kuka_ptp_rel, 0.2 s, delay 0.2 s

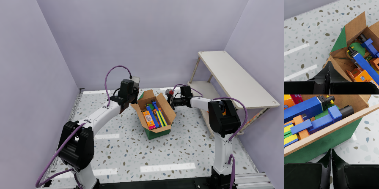R joints 8 124 83 -6 -62 -44, 470 -108 74, 21 91 -35, 97 -23 -2, 0. L joints -27 103 82 -11 -5 -3, 468 82 198, 80 -31 -52, -37 -93 0, 0. Camera -89 68 812, 68 -4 -73, -6 -100 0

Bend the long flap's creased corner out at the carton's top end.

L: PTP_REL {A1 0.24, A2 -0.86, A3 -6.10, A4 4.77, A5 0.15, A6 0.07}
